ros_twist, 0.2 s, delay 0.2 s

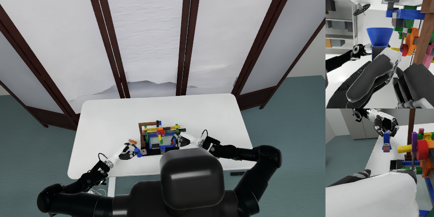R 362 -28 149, -24 90 -36, 97 20 -15, 34, tips -18 137 187, -13 184 188, -25 143 149, -46 148 144, -68 151 138. L 342 181 124, 10 -99 -3, 99 10 -7, 23, tips 45 119 189, 45 182 194, 49 130 149, 69 134 140, 89 138 129. Camera -104 41 1182, 57 -2 -82, -4 -100 -1

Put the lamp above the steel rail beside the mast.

right_twist: {linear: {x: 0.000, y: 0.000, z: 0.000}, angular: {x: 0.00, y: 0.00, z: 0.00}}
right_gripper: {position: 0.040}
right_thumb: {thumb_x: 0.000, thumb_y: 0.000, thumb_z: 0.000}
right_index: {index_x: 0.000, index_y: 0.000, index_z: 0.000}
right_middle: {middle_x: 0.000, middle_y: 0.000, middle_z: 0.000}
right_ring: {ring_x: 0.000, ring_y: 0.000, ring_z: 0.000}
right_little: {little_x: 0.000, little_y: 0.000, little_z: 0.000}
left_twist: {linear: {x: -0.015, y: -0.120, z: 0.021}, angular: {x: -0.41, y: 0.04, z: 0.13}}
left_gripper: {position: 0.000}
left_thumb: {thumb_x: 0.000, thumb_y: 0.000, thumb_z: 0.000}
left_index: {index_x: 0.000, index_y: 0.000, index_z: 0.000}
left_middle: {middle_x: 0.000, middle_y: 0.000, middle_z: 0.000}
left_ring: {ring_x: 0.000, ring_y: 0.000, ring_z: 0.000}
left_little: {little_x: 0.000, little_y: 0.000, little_z: 0.000}
